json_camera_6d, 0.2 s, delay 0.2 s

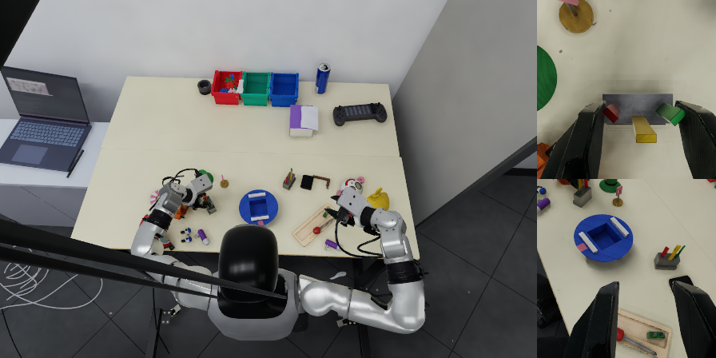R 169 68 842, -67 -21 71, 51 -82 24, 33. L -213 70 1088, 45 17 87, 50 76 -41, 44. Camera 1058, -2 -47 -88
{"right": {"position": [0.169, 0.068, 0.842], "rotation": [-0.537, -0.528, -0.658, 0.513, -0.824, 0.242], "gripper": 0.033}, "left": {"position": [-0.213, 0.070, 1.088], "rotation": [0.735, -0.626, -0.261, 0.503, 0.761, -0.409], "gripper": 0.044}}

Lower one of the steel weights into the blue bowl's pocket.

{"right": {"position": [0.169, 0.068, 0.842], "rotation": [-0.537, -0.528, -0.658, 0.512, -0.824, 0.242], "gripper": 0.032}, "left": {"position": [-0.214, 0.061, 1.068], "rotation": [0.735, -0.627, -0.257, 0.505, 0.760, -0.409], "gripper": 0.000}}
